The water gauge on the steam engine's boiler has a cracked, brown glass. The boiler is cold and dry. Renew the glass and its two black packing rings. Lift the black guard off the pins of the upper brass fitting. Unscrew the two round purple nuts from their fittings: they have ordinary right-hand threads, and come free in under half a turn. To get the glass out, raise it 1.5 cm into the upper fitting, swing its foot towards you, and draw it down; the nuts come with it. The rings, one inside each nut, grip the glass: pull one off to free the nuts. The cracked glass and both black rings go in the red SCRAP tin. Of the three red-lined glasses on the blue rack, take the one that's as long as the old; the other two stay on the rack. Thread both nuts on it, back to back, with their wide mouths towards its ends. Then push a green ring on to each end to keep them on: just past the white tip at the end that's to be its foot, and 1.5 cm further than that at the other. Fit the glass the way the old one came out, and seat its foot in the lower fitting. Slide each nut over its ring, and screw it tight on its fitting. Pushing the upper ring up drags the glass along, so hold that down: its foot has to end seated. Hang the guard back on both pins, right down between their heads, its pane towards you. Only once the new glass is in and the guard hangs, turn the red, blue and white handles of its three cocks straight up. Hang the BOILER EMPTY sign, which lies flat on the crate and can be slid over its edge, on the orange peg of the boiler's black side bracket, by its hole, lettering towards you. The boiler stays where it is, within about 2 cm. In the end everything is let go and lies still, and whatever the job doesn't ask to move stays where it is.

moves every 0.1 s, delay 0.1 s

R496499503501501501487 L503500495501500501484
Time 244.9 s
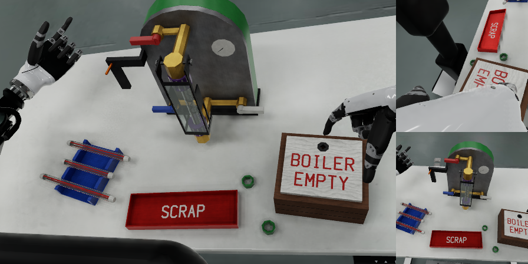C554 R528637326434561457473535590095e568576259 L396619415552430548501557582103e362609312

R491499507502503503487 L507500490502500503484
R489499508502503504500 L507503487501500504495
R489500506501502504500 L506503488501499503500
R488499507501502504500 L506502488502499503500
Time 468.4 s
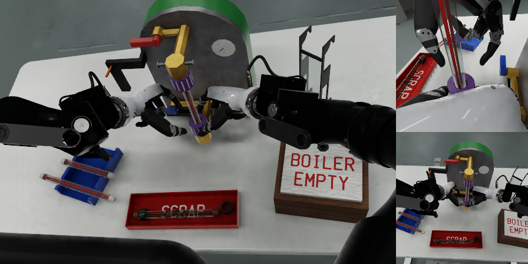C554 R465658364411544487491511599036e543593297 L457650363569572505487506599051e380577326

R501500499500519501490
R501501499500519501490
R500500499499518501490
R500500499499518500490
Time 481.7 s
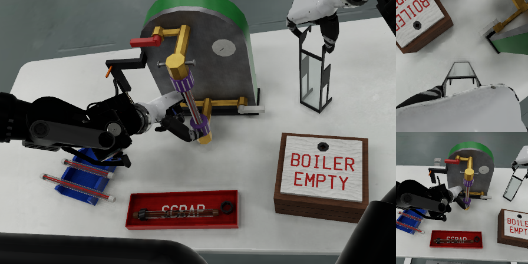C554 R525631382492599490432501573052e544563296 L465657363569572497499505600036e392575326

R499497499 L499500501500512500490
R499495499 L500500501500510500490
R498494500 L500500500500508500490
R498494501e497492500 L499500500500508500490
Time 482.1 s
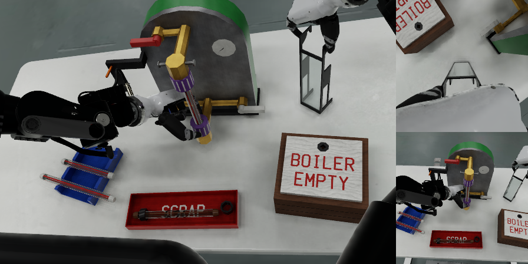C554 R525630382492599490432502573052e544562296 L465657363568572486514505599036e388574326

R498495500e497492500 L499500500500508500490
R495492502 L500500501500508500490
R495493501 L500500501500508500490
R496495500 L500500500501507500490
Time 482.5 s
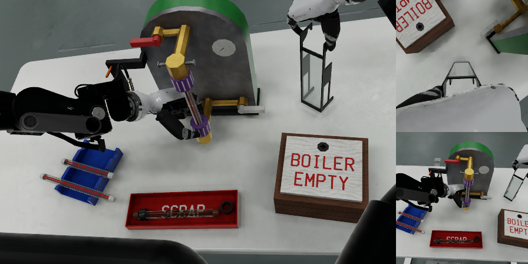C554 R525629382492599490432502573052e544560295 L465658364565572478526506596036e387574326

R497495500 L499500500501507499490
R498494501 L499500500500508499490
R498494501 L500500501499508500490
R498494500 L500500501500508500490
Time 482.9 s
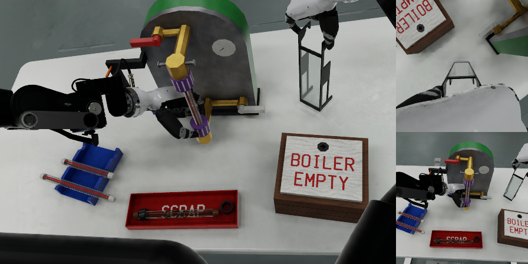C554 R525627382492599490432502573052e544560295 L465658363563572471537505593036e386574326

R498494500 L500500500500507500490
R498496500 L500500500500511500490
R498497500 L500500500500517500490
R499498501 L500500500500510500490
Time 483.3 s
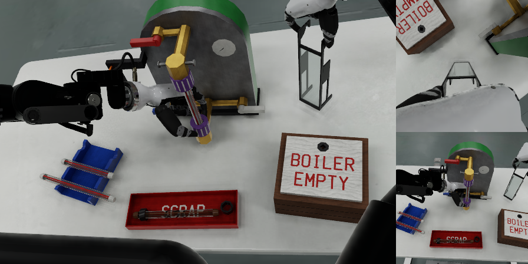C554 R525627381492599490431502573052e544559295 L465658364557572461553505585036e387575326

R499498501
R499498501
R498499501
hold
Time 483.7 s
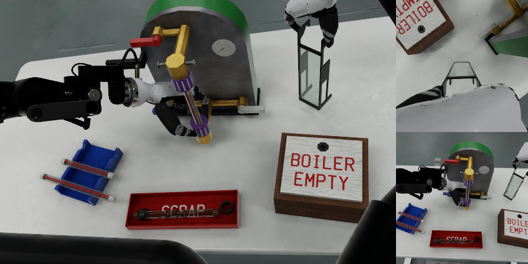C554 R524626382492599490432502573052e544559295 L465658364556572460554505584036e388575326

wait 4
R496496499500498500490 L499500500500501500527
R491492499500497500490 L499500500500501500527
R489490500501496500490 L500500501500500500514
R490492499501496500490 L500500501500500500505
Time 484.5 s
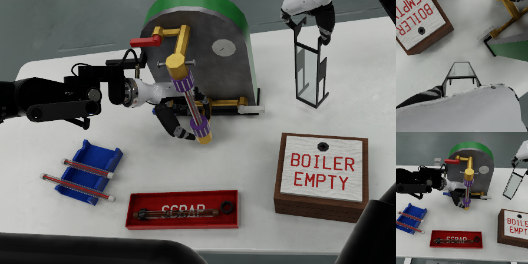C554 R522624381492599490429501571052e543558295 L465658363556572459554505584051e387575326

R490493496500496500490 L499499501500496500500
R489493494500496500490 L499499501500492500500
R490492494500496500490 L499498500500490500500
R493493495500497500490 L499498500500492500500
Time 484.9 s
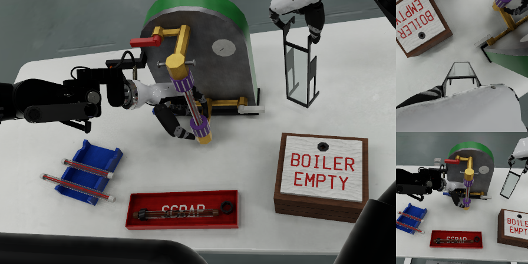C554 R517621380492599489425501567052e543556294 L465658364560572465546505589051e387575326

R493494494501496500490 L500498499500493500500
R492494492501496500490 L500498500500491500500
R491493492501496500490 L501499499500490499500
R493493493500497500490 L501499499500492499500
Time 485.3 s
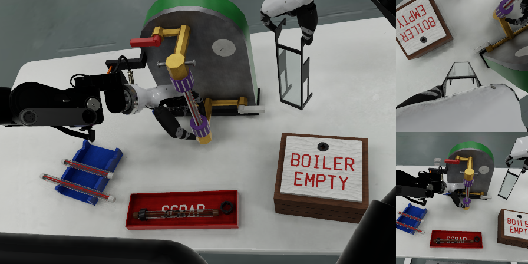C554 R513619377493599490422501562052e543554293 L464657364564572474534505594051e386574326

R493494493500497500490 L501500498500493500500
R492494491501496500490 L500500499500491500500
R492494490501496500490 L501500498500491500500
R494495493501497500490 L502499498500493500500
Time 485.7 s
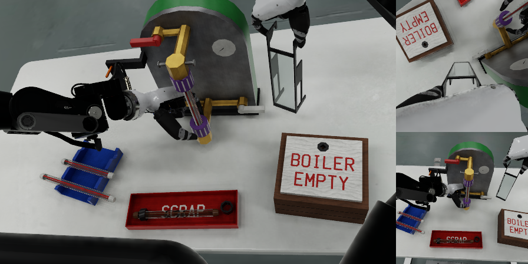C554 R510617373493599489419501558052e544552291 L464657364567572482521505598051e387574326

R494495493501497500490 L502499498499493500500
R492495491500496500490e499491495 L502499499500491500500e501505500
R491494490500496500490e498490495 L502500498500491500500e503505500
R491494492501496500490 L502502496499493499500
